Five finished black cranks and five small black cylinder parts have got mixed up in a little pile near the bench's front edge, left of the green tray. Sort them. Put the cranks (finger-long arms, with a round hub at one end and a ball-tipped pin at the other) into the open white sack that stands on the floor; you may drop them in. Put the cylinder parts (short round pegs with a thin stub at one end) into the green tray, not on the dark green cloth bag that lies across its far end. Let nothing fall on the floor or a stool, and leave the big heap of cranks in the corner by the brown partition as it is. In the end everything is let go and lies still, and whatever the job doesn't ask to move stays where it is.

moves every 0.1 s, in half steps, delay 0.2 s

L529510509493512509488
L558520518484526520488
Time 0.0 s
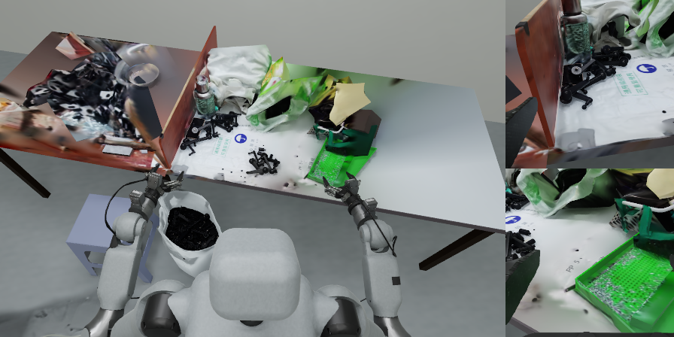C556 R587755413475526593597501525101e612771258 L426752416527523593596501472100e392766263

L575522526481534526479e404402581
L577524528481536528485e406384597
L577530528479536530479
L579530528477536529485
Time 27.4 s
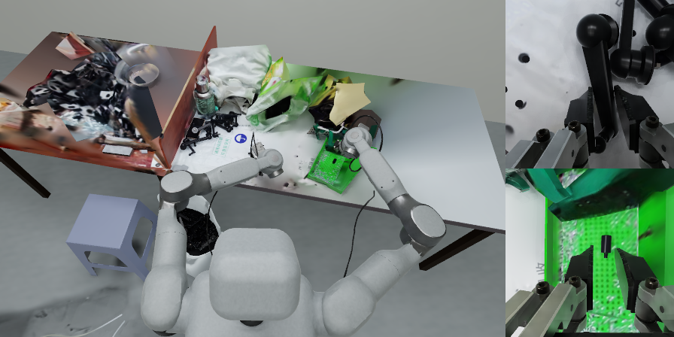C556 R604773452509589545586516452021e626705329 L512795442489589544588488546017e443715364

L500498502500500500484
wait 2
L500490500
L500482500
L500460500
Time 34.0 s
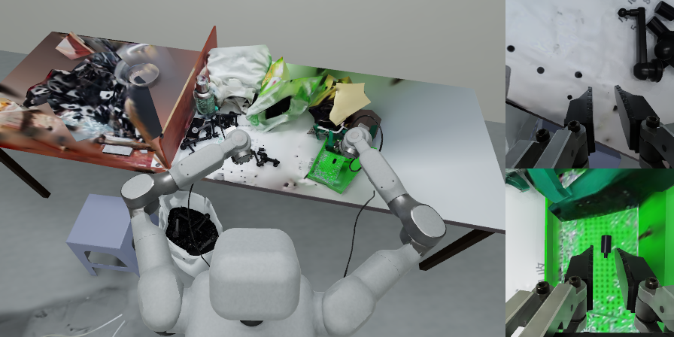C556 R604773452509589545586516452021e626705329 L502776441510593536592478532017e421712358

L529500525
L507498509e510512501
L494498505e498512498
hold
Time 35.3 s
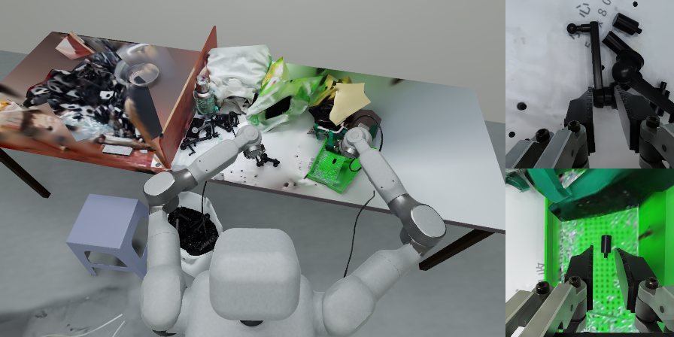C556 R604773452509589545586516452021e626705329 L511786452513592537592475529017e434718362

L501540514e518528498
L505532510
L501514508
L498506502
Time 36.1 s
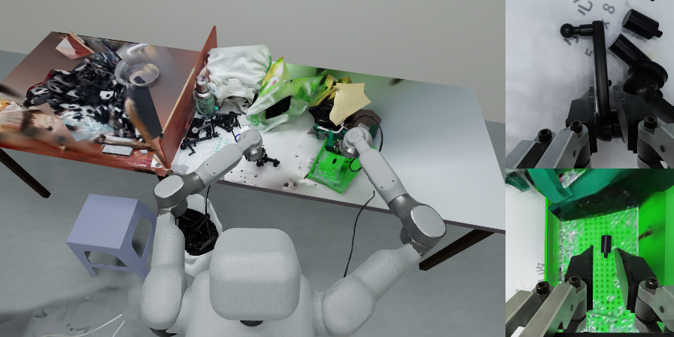C556 R604773452509589545586516452021e626705329 L512795455513592536593476529011e439723362

L496500500502500500489
L498500500500500500489
L500502500500500500490
hold
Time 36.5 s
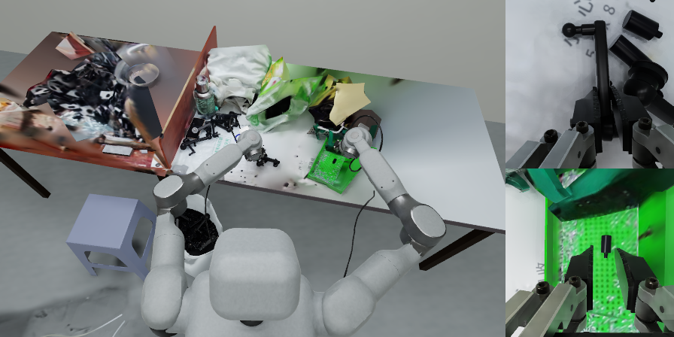C556 R604773452509589545586516452021e626705329 L512795455513592537593475529010e439723362

hold
L500492500
L500484500
L502462500
L500444502
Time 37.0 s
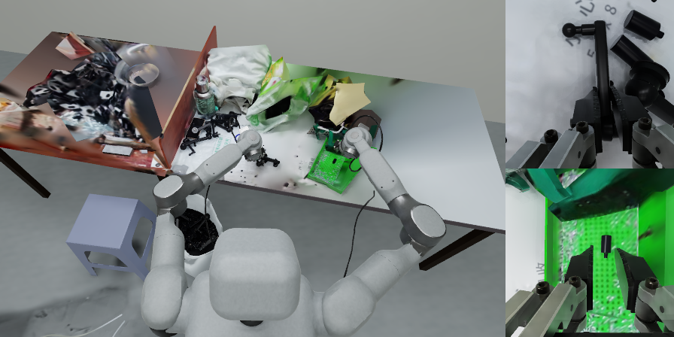C556 R604773452509589545586516452021e626705329 L512795455513592536593476529010e438722362

L501428506
L501424506
L501428506
L500434504
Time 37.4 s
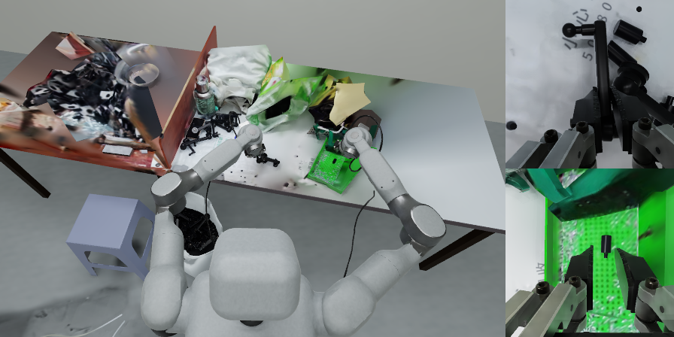C556 R604773452509589545586516452021e626705329 L511784455512593536593476529010e438718362

L500460502
L500480504
L500494502
L500496502
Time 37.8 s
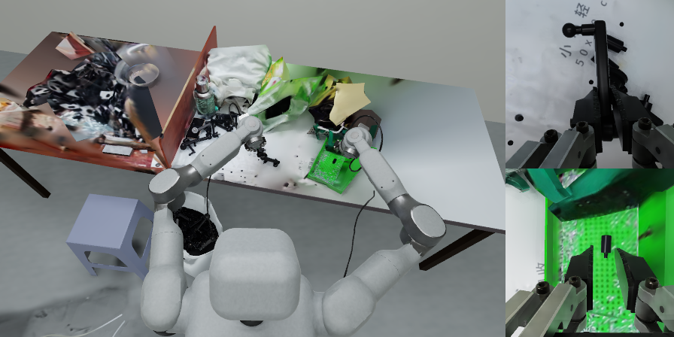C556 R604773452509589545586516452021e626705329 L512776455513592537593476529010e438714363

L500496502
L500496500
L500496500
L500496500
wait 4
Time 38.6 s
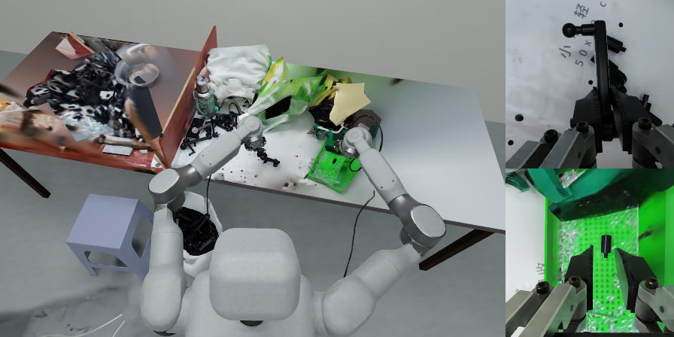C556 R604773452509589545586516452021e626705329 L512776455513592537593476529010e435714362

R468502503500484496500 L467500491498500502490
R436504507501466494500 L434502483
R408506508501454492500 L397504475499500506490
R402506506501452492500 L384508464497502508490
R400508507501452492500 L379510459497504508490
R404504506503452490500 L377510459497502506490
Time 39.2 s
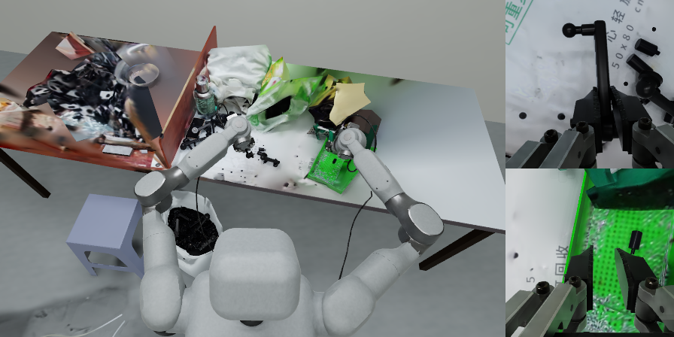C556 R588774453500588547597512479021e624702332 L493775451509593536593479529010e423714358

R414502505502452486505 L378512453497502506490
R414506505502452486505e445416534 L382512448497502506490
R416506507502452486505 L387512440497502508490
R420504508503452488500 L390512431497502508490
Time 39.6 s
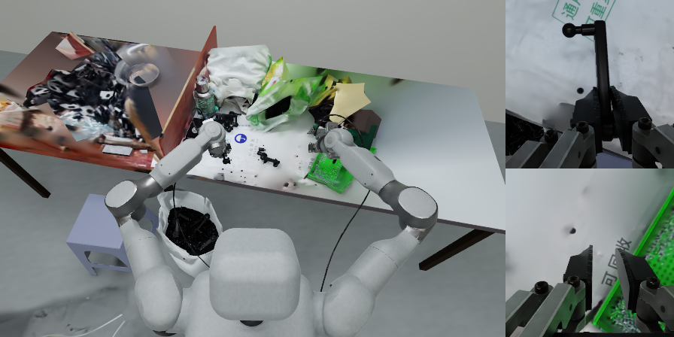C556 R567775455488587547599506515024e616689338 L468776442505594534595484529010e404714348

R414504509501452490500e442468536 L399520420497504506490
R414504509503454488500 L404528412497502506490
R415502513505454487500 L416554414497502508490e431492421
R411504512503454490500 L425576419497504508490e444496426
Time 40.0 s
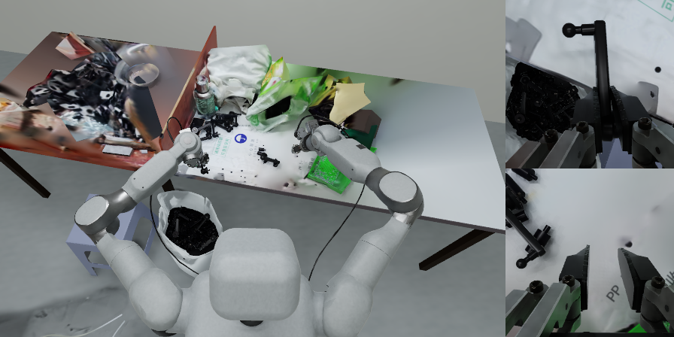C556 R549776456479588543588497548026e604682345 L445779428501595532595490529010e388714334

R411506512503454490500e416482539 L436600428495504509490
R413508511503454490500e409484538 L443610438495502507490
R431504513503460490500 L458614444493502507490
R439500516503466492500 L458606450495500507490
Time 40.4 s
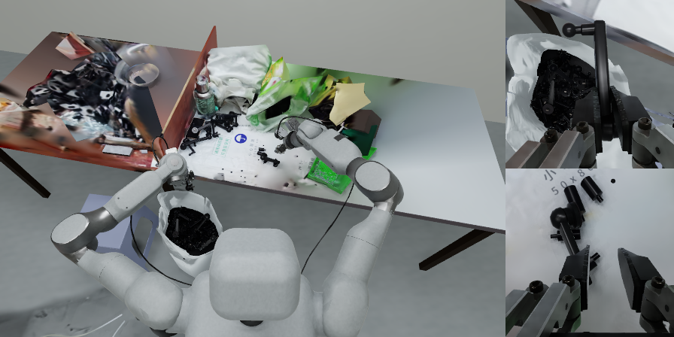C556 R529777457471589536565491575026e591679352 L432795416496595532596495527010e378715321

R469504511502482496500 L472588461496500504490
R491502507 L472578465494500505490
R506502503 L486546479496500502540
L493520489498500500540
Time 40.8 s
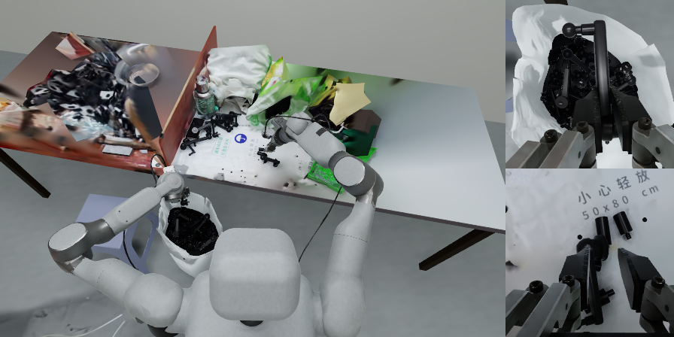C556 R521777458469589532553488584026e581679356 L425812409493595530596499527010e376718316

L498504496500500500534
L500504496498500500515
L502504498
hold
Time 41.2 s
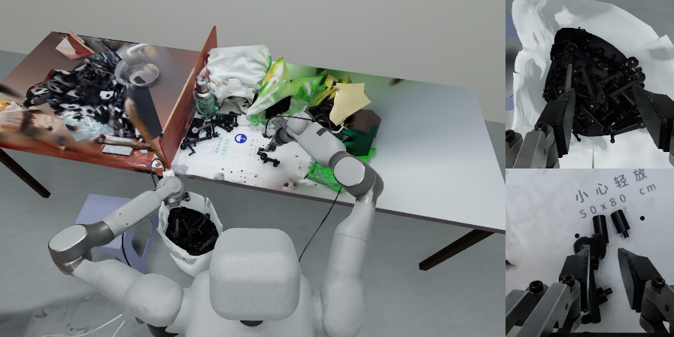C556 R522777458469589532553488584026e581680356 L424814407492595529596500527048e375719316

hold
hold
hold
hold
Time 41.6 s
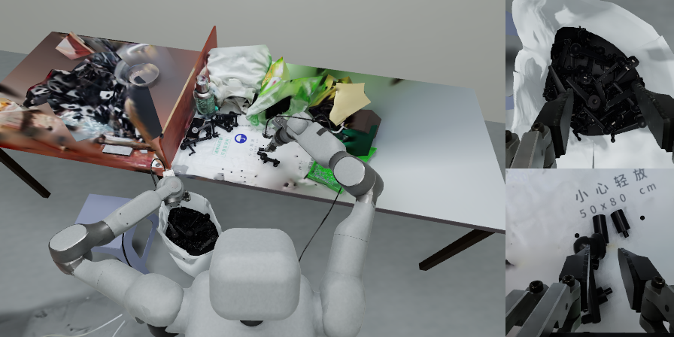C556 R522777458469589532553488584026e581680356 L424814407492596529596500527049e376719316

hold
hold
hold
hold
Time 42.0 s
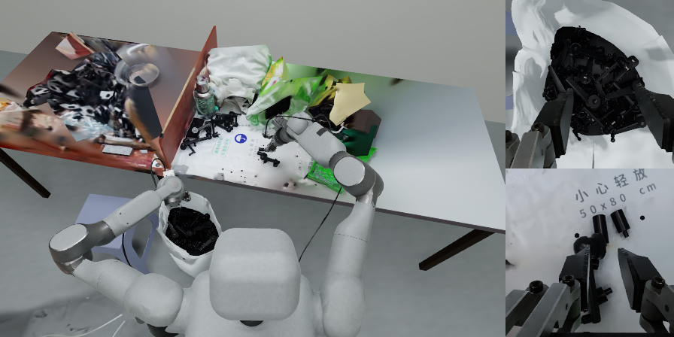C556 R522777458469589532553488584026e581680356 L424814407492596528596500527049e376719316

hold
R485524512
R470546523
R471542513
R475540515
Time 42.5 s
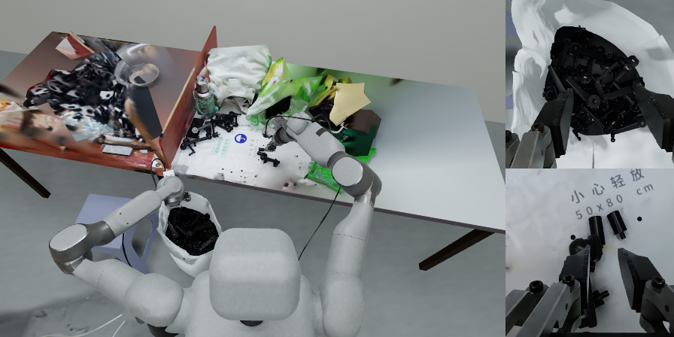C556 R520782461469589532553488584026e578683357 L424814407492596528596500527049e376719316

R476544525
R474550519
R481540514
R491522513
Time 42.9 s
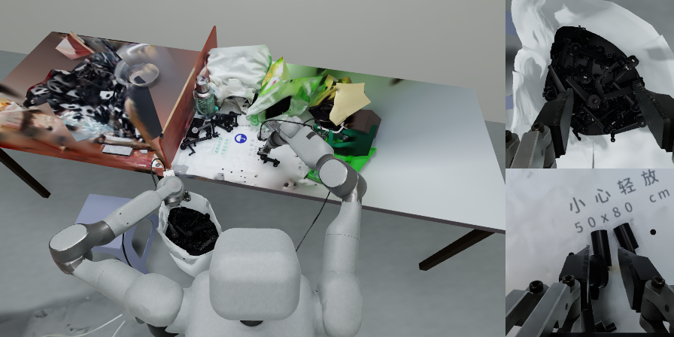C556 R515791464469590532553489584026e572691360 L424814407492596528596500527049e376719316

R493514509
R492514505
R492514505
R494508501
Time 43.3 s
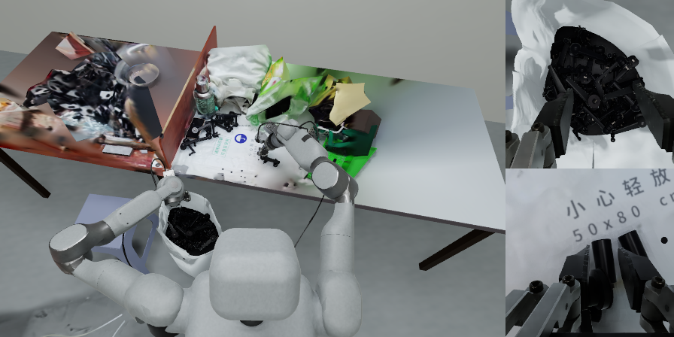C556 R514795466469589532553488584026e569695362 L424814407492596528596500527049e376719316

R496502500
R496498500500500500474
R496498500500500500474
R496500498500500498483
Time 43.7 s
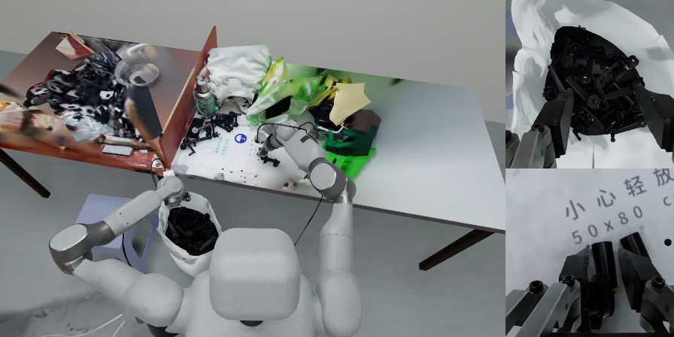C556 R514796466469589532553488584017e568697362 L424814407492596528596500527049e376719316

R496500498500500498484
R496500500500500500484e506504499
R500500500500500500484e508504499
R500492504
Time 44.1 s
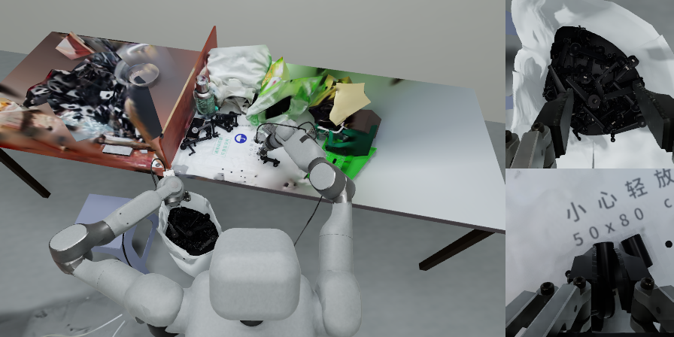C556 R513796466470590532553488584017e568697362 L424814407492596528596500527049e376719316

R505484510
R508468519
R511458525
R511444525
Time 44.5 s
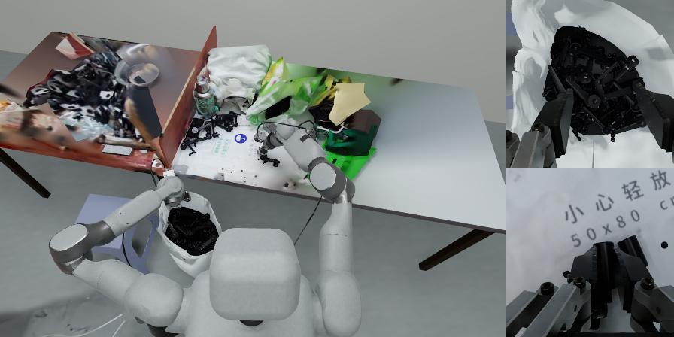C556 R513793467469590531553489584017e567697362 L424814407492596528596500527049e376719316

R510436521
R505438513
R503444508
R502468502
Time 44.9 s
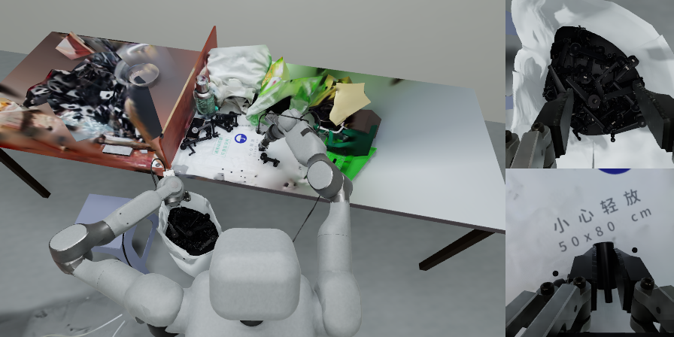C556 R515782470469589532553489584017e565694362 L424814407492596528596500527049e376719316

R502488500
R502504498
R502504498
hold
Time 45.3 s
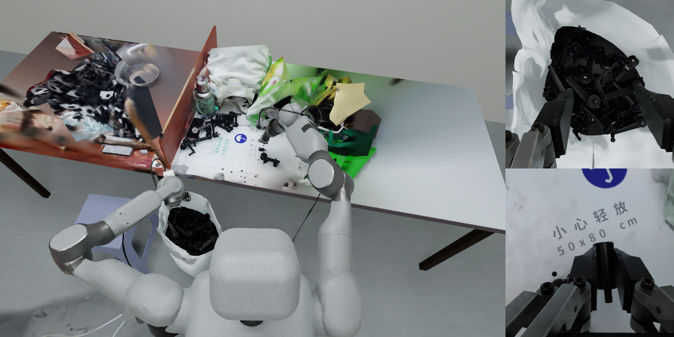C556 R515778471469589532553488584017e565691362 L424814407492596528596500527049e376719316

hold
hold
hold
R533500492500506500490 L519474510502504500500
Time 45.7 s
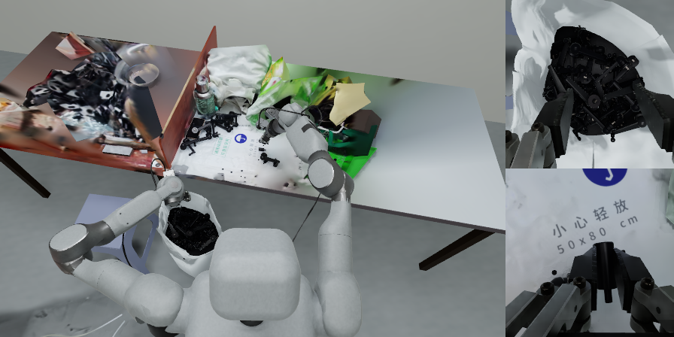C556 R515778471469589532553488584017e567691361 L424814407492596528596500527049e376719316

R569500485500510500490 L538448520502508502500
R606496475500516500490 L556424532508528501500
R615496468500520500490 L560416536512546503500
R621498461500520500490 L556418532515552504494
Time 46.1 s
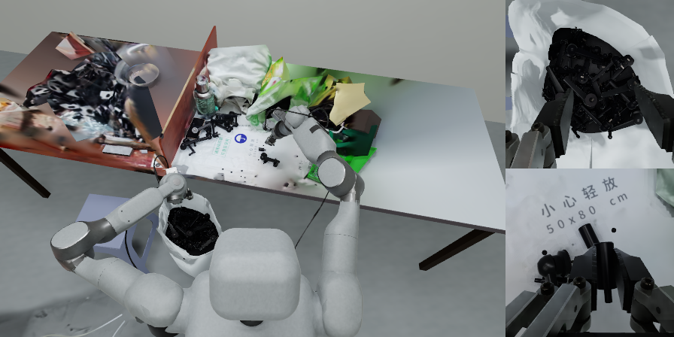C556 R528778469472589535559487580017e577687358 L431807410494595530598501518049e376717318

R620498459500518502490 L556418532515550504494
R623498461498518502490 L556420532512550503493e511354525
R627500464498520500490 L550420533513552507500e527326529
R625500467500520500490 L548428537513552511500e539350528
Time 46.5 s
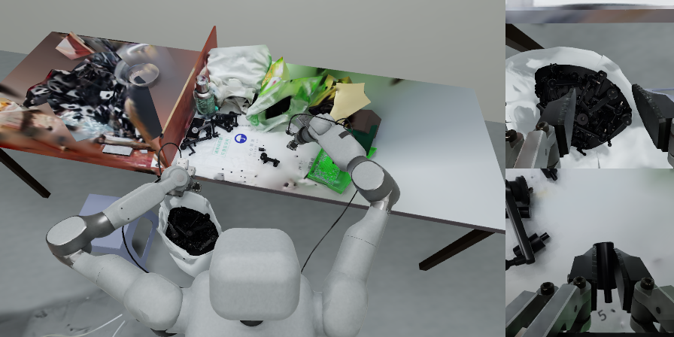C556 R554778462477589539570488570017e596681350 L444792415506592538598501481043e378705321

R627500466500520500490 L549436541513550511500
R615516470500520500490 L563454542513550507495
R600530473500518500490e535496470 L571466543513550507495
R556554482498512500490e511506493 L577478542511550505494e551460545
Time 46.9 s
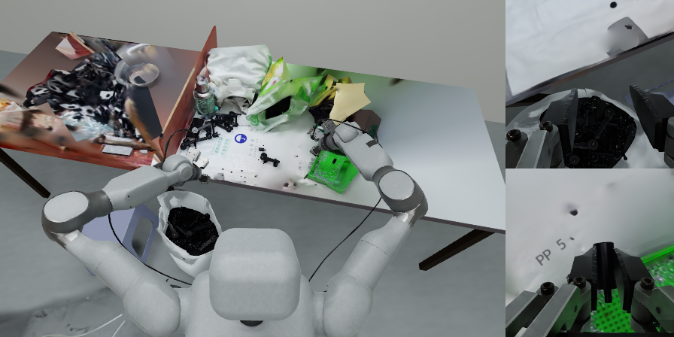C556 R580779456483589542580488558017e609680341 L457780423517589542583510446040e386683328

R529566493500506498490 L581486544511548505500e562456550
R506560497 L573490547513548507500
R502548496 L577494546511550507500
R502522502500500500514 L577498546511550505500
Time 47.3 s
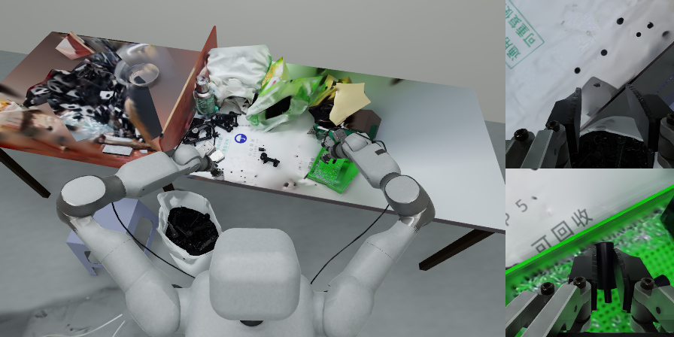C556 R587791453485589542583488554017e612682340 L475777431530586541558518420035e396677337

R500506502500500500509e485490510 L579498546511550505500
R499496506502500500507e483482508 L575500546511548505500e574502550
R502496504 L580498548513548505500
R504474496506500497500 L578498548513548507500
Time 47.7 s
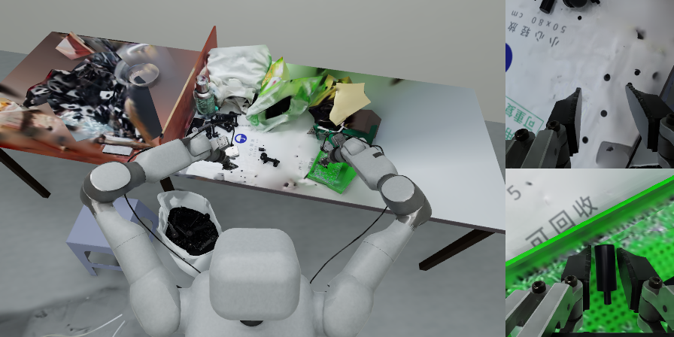C556 R588794453485589542584489554025e612683340 L493776439541585534524526406035e410676347

R503450492510500497500 L578498548511550507500
R501426488514500499500 L569498547511544505500
R502422484516498498500 L561496548510538503500e570552539
R502430482514498499500 L533498529506520501500e535540522
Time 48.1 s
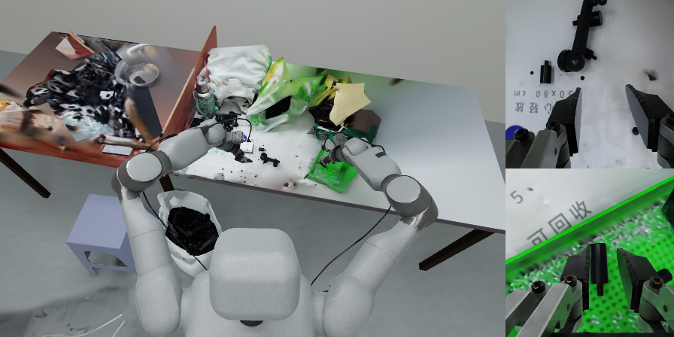C556 R589785452487587548583483553025e614678336 L509776446549584524488533406035e425679356

R501438486512500499500e516460460 L512496515
R497466490e502472480 L496498504
R500488496 L496498502
L496500502
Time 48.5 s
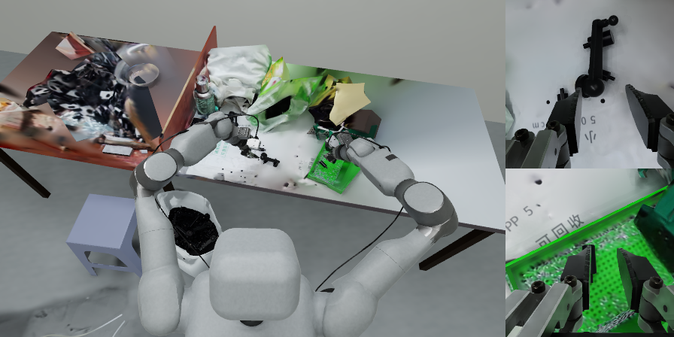C556 R589773450488583555583478552025e618672329 L514776450550584522480536409035e432684360

hold
hold
hold
hold
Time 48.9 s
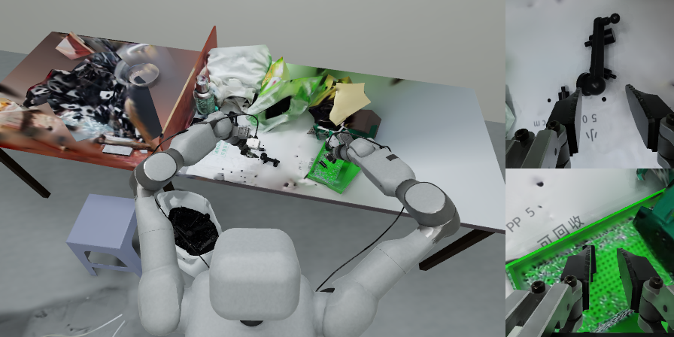C556 R589774449488583554583478552025e618671328 L513776450550584522480536409035e431685360

hold
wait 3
L519516504
L537534508500502500500
L551552509
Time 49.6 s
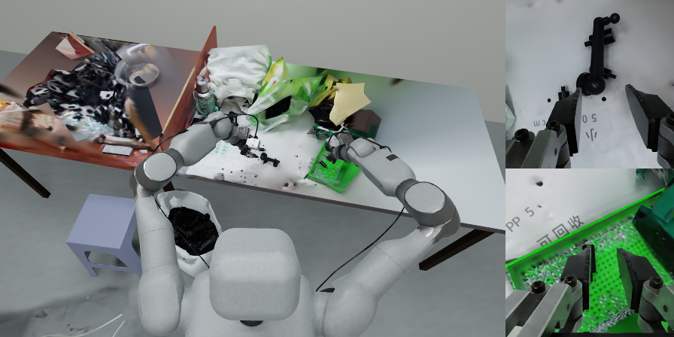C556 R589774449488583555583478551025e618671328 L514776451550584522480536409035e433686360

L550558513
L527538511e525546511
L521532510e517544508
L525532511
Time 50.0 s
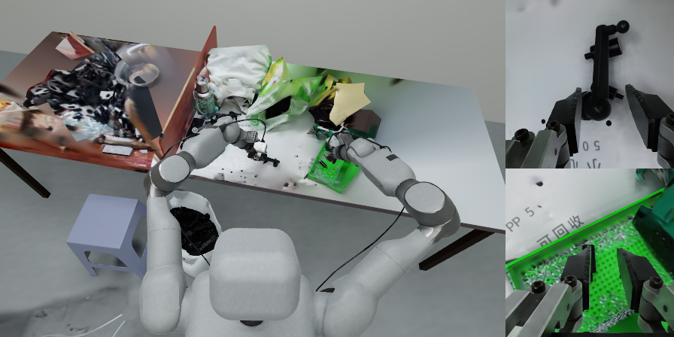C556 R589774449488583555583478551025e618671328 L522787452550584521478536409035e440693363

L525536507
L523530504
L511512507500500502488
L506504503500502502488e502518502
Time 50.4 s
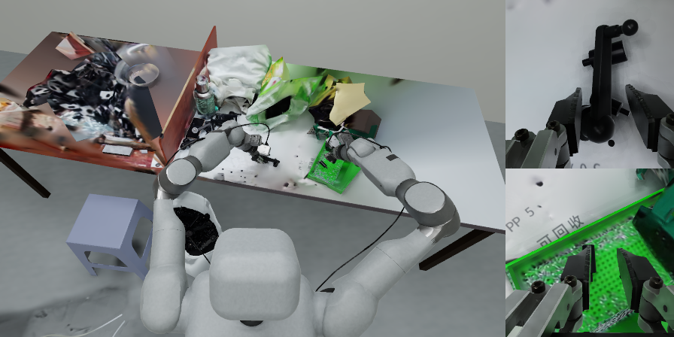C556 R589774449488583555583478551025e618671328 L526792454550584521479536409035e444700364

L502498502500502500484e494516501
L506498499500498496490
L500498500500498498489
L502498498500500500493
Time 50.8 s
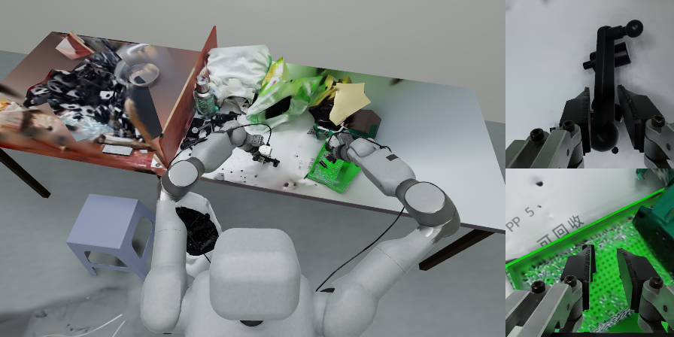C556 R589774449488583555583478551025e618671328 L526793455550584521478536409018e445702364

L500498500500500502483
L500498500500500500483
L502498500500500500484
hold
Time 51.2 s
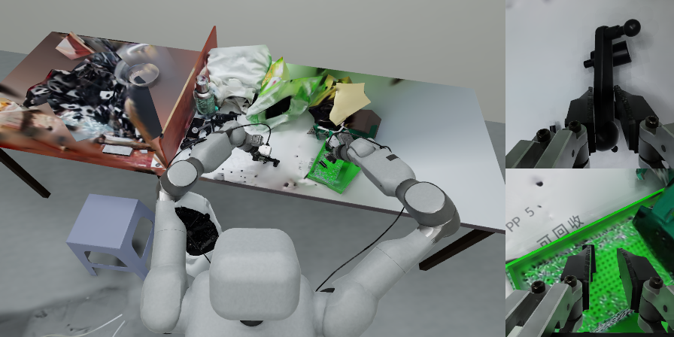C556 R589774449488583555583478551025e618671328 L526793454550584521479535409017e444702364

hold
L502490500
L502482500
L500454502
L498430502e479478496
L499416506e477476496
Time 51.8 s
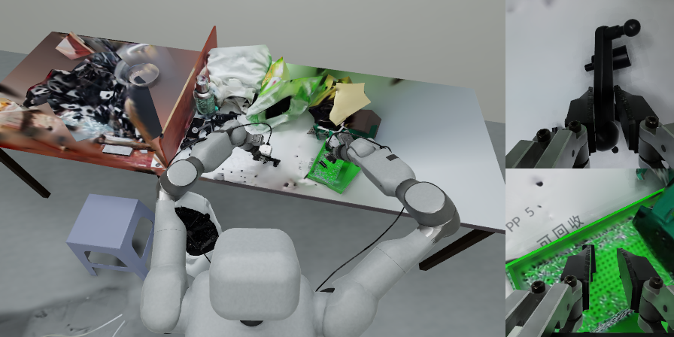C556 R589774449488583555583478551025e618671328 L527790454550584520478535409017e444700364

L506416503
L504450502
L500480502
hold
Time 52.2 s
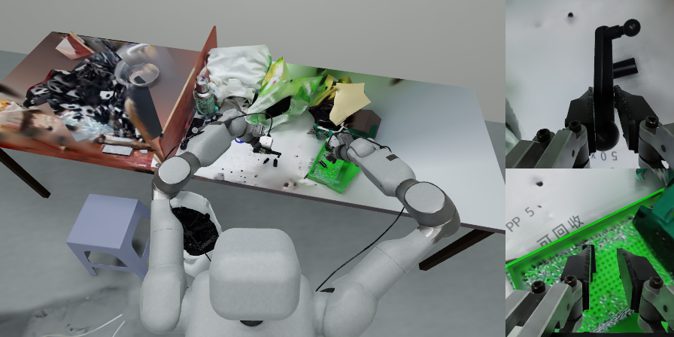C556 R589774449488583555583478551025e618671328 L527775455550584521478536409017e441696363

hold
L496502500
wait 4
R471502495496508502500 L463502492496492500490
R443504492494518505500 L428504482494482501490
R400508485493526509506 L389500476492474501490
R383514478491532511506 L378496465488472501490
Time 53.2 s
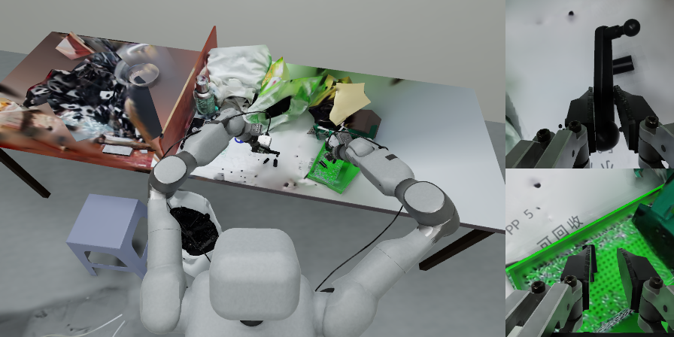C556 R585773449491583554587480545025e616671330 L519776453548585522485533407016e433695361

R371516476489532511507 L369498464488470501490e384498454
R371512478491532511500e439490549 L369498464488470501490e390506449
R373512479491532511505e433492549 L377498459488470499490
R379512479491532509500 L377502455488470499490
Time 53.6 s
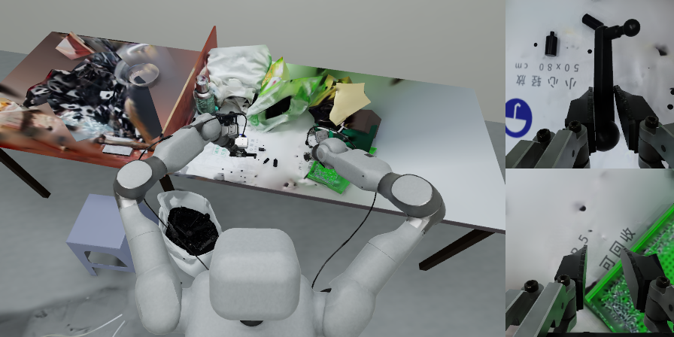C556 R563775446498586551597490521032e608670337 L491777447541588525506524403016e412692353

R389510482491530509500 L378498451490470499490
R400508485493526509500 L377502443490468501490
R421506492495522507500e478552537 L386506428488468501490
R431506493495520507500e490566535 L395508417488470501490
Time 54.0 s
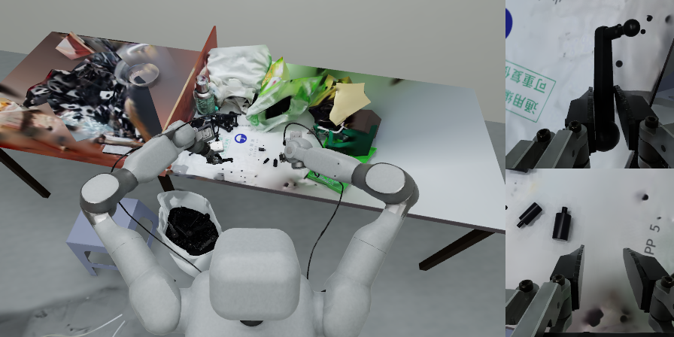C556 R541777442503589545600498498035e596671346 L465778437535590526529516406016e394693340

R455506495497512508500 L407530415488470501490
R480502500 L415552417490470501490
Re519536504 L430588425488470501490
Re524546503 L439610434486470501490
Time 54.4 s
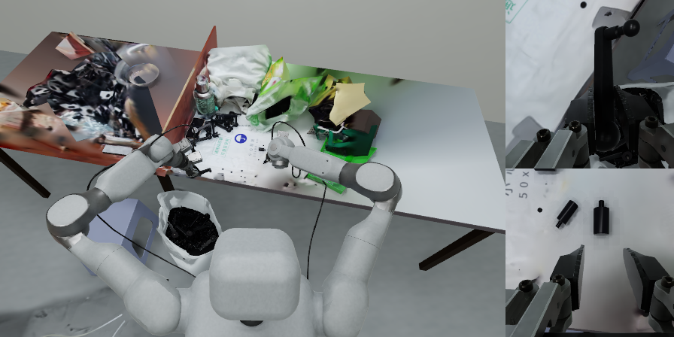C556 R532778441504590543599500490035e594678350 L444784422528592526551509414016e380694325

R498504496 L448612447486472503490
L453606457488474501490
Re516536502 L466592461490478501490
Re520548502 L471578469492482501490e503508506
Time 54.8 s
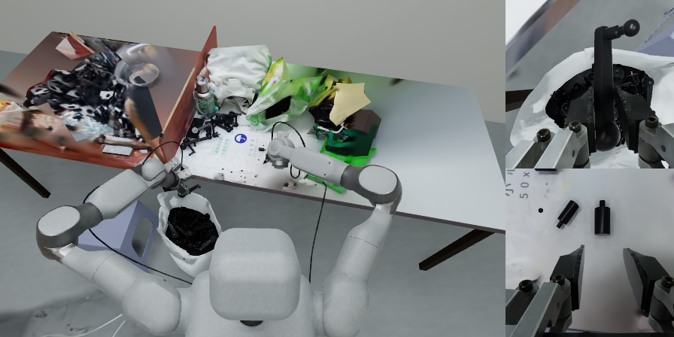C556 R532778441504590543599500490035e596683351 L433805411523594523567502426016e376696319

R498504496 L486542483494490501534e505496510
L492512497498498502534
R502496502 L501494510502500502529
R504498502 L501494508502502502511
